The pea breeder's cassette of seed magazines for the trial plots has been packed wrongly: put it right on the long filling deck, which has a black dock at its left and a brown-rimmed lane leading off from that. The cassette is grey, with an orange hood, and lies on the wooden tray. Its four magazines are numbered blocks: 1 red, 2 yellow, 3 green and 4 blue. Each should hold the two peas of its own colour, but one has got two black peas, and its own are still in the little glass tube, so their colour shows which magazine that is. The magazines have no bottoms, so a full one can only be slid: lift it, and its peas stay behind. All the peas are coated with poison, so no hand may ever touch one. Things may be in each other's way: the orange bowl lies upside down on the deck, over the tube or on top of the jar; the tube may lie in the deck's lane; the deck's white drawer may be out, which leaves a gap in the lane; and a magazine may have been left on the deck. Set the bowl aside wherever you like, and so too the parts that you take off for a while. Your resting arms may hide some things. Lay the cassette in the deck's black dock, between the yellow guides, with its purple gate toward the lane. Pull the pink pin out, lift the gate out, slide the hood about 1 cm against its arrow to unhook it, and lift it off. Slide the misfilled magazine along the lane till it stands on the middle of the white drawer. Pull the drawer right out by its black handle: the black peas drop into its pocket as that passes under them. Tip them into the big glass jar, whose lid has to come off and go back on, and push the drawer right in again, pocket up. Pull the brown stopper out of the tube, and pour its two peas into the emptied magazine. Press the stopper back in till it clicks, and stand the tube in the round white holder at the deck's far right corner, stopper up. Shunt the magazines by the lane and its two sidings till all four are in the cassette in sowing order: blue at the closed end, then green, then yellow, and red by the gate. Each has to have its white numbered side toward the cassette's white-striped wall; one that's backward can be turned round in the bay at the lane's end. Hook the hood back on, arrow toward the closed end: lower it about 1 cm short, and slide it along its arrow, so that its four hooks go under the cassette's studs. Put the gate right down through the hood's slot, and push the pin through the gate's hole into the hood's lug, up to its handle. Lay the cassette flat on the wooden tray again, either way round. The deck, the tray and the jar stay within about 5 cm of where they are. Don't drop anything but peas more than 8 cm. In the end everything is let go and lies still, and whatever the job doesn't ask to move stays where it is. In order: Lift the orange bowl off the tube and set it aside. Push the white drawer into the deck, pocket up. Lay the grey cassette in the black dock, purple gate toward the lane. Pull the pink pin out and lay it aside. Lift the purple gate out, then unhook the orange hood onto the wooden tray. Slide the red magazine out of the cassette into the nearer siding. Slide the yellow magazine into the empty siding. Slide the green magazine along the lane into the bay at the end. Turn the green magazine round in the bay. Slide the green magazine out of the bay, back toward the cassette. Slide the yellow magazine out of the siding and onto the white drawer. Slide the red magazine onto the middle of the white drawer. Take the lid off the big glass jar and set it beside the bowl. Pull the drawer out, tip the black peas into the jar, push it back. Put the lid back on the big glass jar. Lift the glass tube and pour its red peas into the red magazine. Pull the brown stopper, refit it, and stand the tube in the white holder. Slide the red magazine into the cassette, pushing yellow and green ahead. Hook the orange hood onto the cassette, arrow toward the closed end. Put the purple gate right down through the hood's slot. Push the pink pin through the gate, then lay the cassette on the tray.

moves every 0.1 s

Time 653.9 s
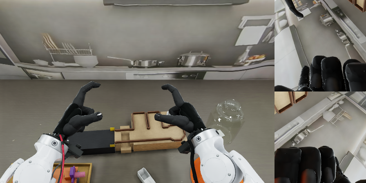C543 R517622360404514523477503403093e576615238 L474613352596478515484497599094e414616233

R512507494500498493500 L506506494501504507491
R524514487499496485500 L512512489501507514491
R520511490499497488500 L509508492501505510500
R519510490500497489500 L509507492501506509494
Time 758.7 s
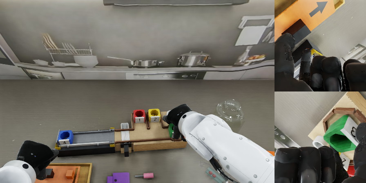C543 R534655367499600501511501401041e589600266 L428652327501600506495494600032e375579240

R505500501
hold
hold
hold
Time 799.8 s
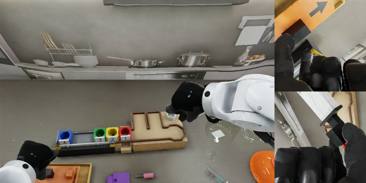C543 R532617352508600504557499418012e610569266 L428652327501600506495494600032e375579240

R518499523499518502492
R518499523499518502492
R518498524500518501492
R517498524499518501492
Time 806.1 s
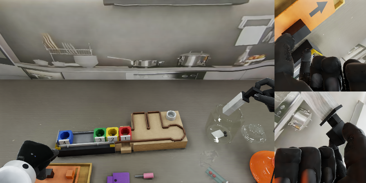C543 R593611371405484526473503404012e601594254 L428652327501600506495494600032e375579240

hold
hold
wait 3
R491496503498500492492
R483492506495500485492
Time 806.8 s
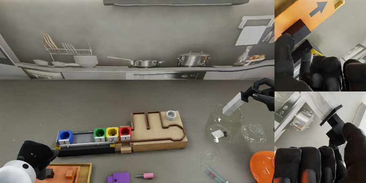C543 R592610372404492527473502404012e602593253 L428652327501600506495494600032e375579240

R478488506494500482492
R477490505494499482492
R476490505494499482492
R477491506494499482492
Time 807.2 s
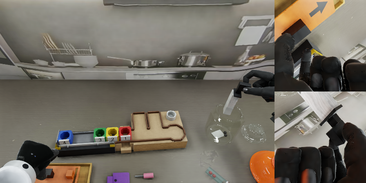C543 R583607375406520527473500404012e608586250 L428652327501600506495494600032e375579240

R476489506494499482492
R476490507494499481492
R475490507494499482492
R476490507494499482492
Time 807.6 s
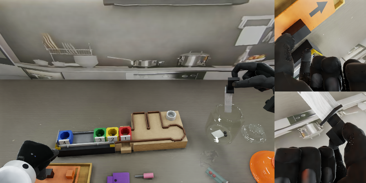C543 R574604378415548523473497404012e610581253 L428652327501600506495494600032e375579240

R477492506495499482492
R478493507495499482492
R477495507494499482492
R476494507494499483492
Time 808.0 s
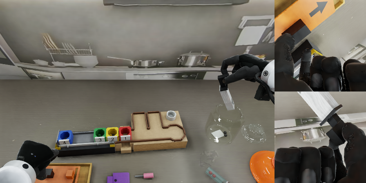C543 R567603381432571517472496404012e609579259 L428652327501600506495494600032e375579240

R477494498497493485492
R478495490499487488492
R484499483499484490492
R487500480500483491492
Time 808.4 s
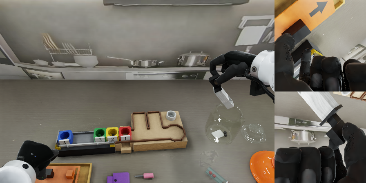C543 R558602376442582503490497401012e609576262 L428652327501600506495494600032e375579240

R488500480500483491492
R487501480500482492492
R486500480501482492492
R487501479501483491492
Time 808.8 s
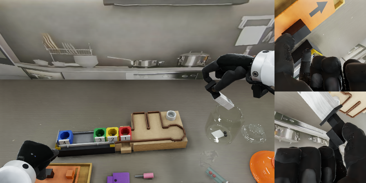C543 R554602369452587492513498401012e611574262 L428652327501600506495494600032e375579240

R484500479502483492492
R483500479502483492492
R481500479503482493492
R480500479504482493492
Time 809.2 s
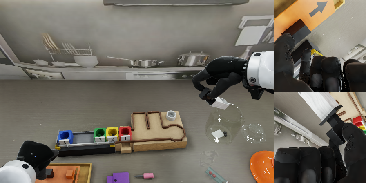C543 R545602359467593483541498409012e611572262 L428652327501600506495494600032e375579240

R479501479504483493492
R478500479505482494492
R476500479506482494492
R475500479505482494492
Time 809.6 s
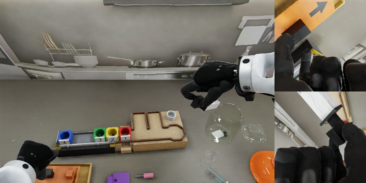C543 R537602350481597484562499422012e611572263 L428652327501600506495494600032e375579240

R474500478505482494492
R475499480506482495492
R474500479505482495492
R474500478505482494492
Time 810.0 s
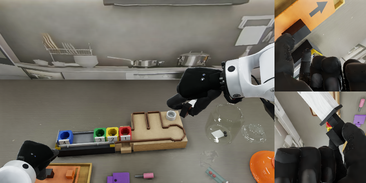C543 R527602342493599488580498440012e609573265 L428652327501600506495494600032e375579240

R474502478506482494492
R474505479506482495492
R473511478505482496492
R472516478505482496492
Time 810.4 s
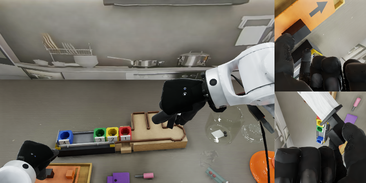C543 R518605334504600497592495462012e606576269 L428652327501600506495494600032e375579240

R481513485503489497492e497496507
R484517487502491499492e500494505
R486524489504490497492
R482531485502489498492
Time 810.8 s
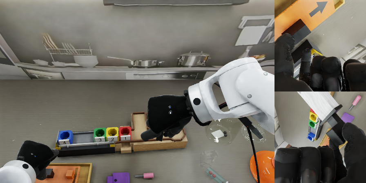C543 R511613329507600504597494476012e604577271 L428652327501600506495494600032e375579240

R487519488500493500492
R490521491500495500492e499496504
R488528493503495499492e498496505
R488536490502494498492
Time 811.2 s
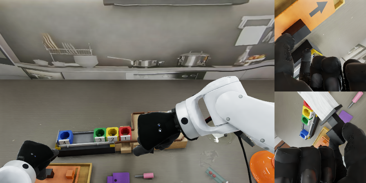C543 R506623326508599508599493484012e602578272 L428652327501600506495494600032e375579240

R490524492500495500492
R489524491500495500492
R488530493502494500492e494502506
R485536488501493500492e492503508
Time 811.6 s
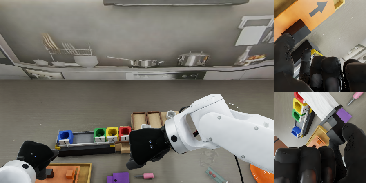C543 R502634324507599511599494492012e600581274 L428652327501600506495494600032e375579240

R492525493501496499492
R490523493501496500492
R487529493502494500492
R486534488501493500492
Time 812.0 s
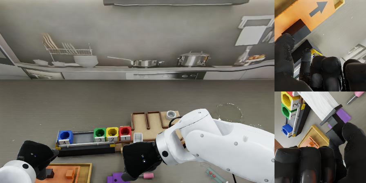C543 R497644322507599515600493499012e596583276 L428652327501600506495494600032e375579240

R490525491501496500492
R492520493500497500492
R492519494501496500492
R493518494501496500492
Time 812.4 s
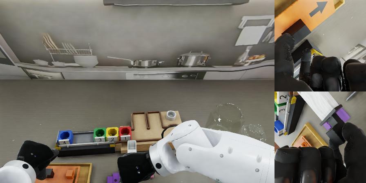C543 R494652320506598518600493504012e593586277 L428652327501600506495494600032e375579240

R494515494
R495512495500498500492
R495510495
R496508496500498500492
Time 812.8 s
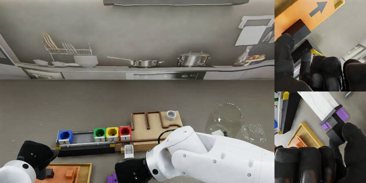C543 R493657318506598518599492507012e591588278 L428652327501600506495494600032e375579240

R496508497
R496508497501498500492
R496507497
R497505496
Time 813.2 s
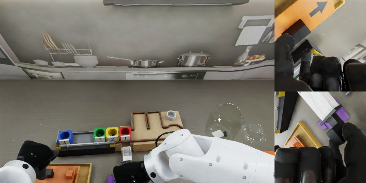C543 R492659318506598519599492508012e590588278 L428652327501600506495494600032e375579240

R498503497
R499502498
R499501498
R499501498
R499501498
R499501498
R499501498
R499501498
hold
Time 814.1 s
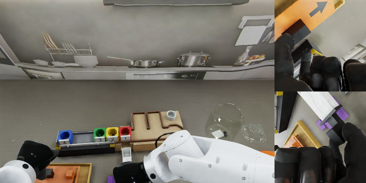C543 R492660317506598519599492509012e590589278 L428652327501600506495494600033e375579240

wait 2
R499500503499500501492
R499501506499500502492
R500501507500500502492
R500501508
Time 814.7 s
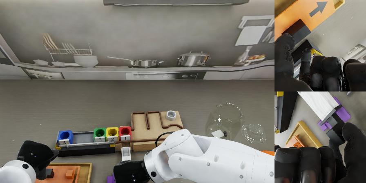C543 R491660319504598518599495509012e589589279 L428652327501600506495494600033e375579240

R500501508
R500500509
R500500509
R500500500
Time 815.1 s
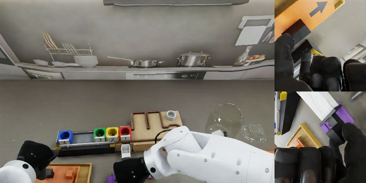C543 R491660321503598519599495509012e588589280 L428652327501600506495494600033e375579240

R500500500
hold
R501500502
hold
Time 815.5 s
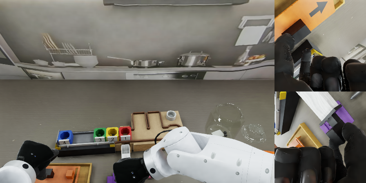C543 R491661321503598518599495509012e588589280 L428652327501600506495494600033e375579240

hold
R501499500499500500492
R501498498497500500492
R501499501
R501501505
R501502508
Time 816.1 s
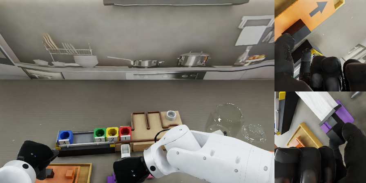C543 R491660321503599516599495510012e587589280 L428652327501600506495494600033e375579240

R501501508
R500500507
R500500507
R500500508
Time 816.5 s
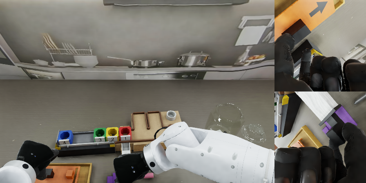C543 R491661324503599516599495509012e586589282 L428652327501600506495494600033e375579240

R500499507
R500499507
R500499507
R500500506
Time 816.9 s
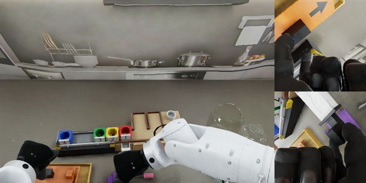C543 R490661327503599516599495509012e584588283 L428652327501600506495494600033e375579240

R500500507
R500499508
R500499507
R500499507
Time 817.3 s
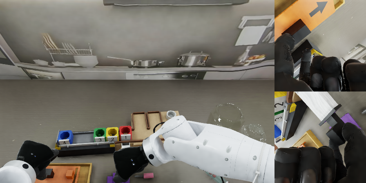C543 R490660329503599516599495509012e583588284 L428652327501600506495494600033e375579240

R499499507
R500499507
R500499507
R500499507
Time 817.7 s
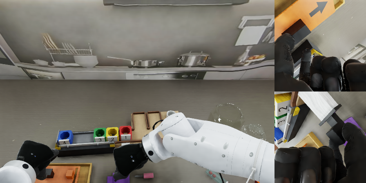C543 R490660332503599516599495509012e582588285 L428652327501600506495494600033e375579240

R500499507
R499499507
R499500508
R500500507
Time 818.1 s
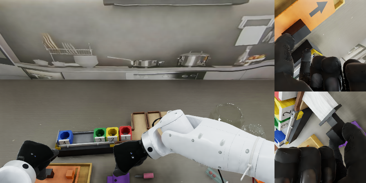C543 R490660334503599516599495509012e580587287 L428652327501600506495494600033e375579240

R500499507
R500499508
R500499507
R500499507
